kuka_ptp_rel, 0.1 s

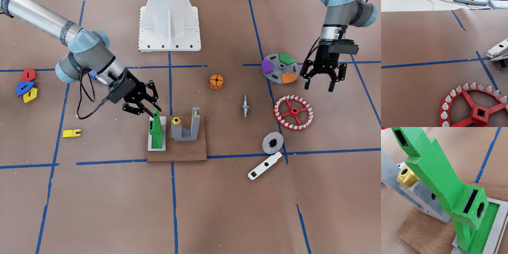R joints 26 -65 87 -26 93 59, 451 -65 72, 36 61 -71, 44 -78 -45, 30. L joints -18 -68 -102 -162 -60 -66, 397 532 75, 70 -11 -70, -15 -99 1, 88. Camera 863 -5 804, -43 7 -90, 7 100 4

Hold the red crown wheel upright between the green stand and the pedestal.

R: GRIP(30.4)
L: PTP_REL {A1 -0.50, A2 -0.84, A3 0.92, A4 -0.17, A5 -0.43, A6 0.29}
L: GRIP(47.2)
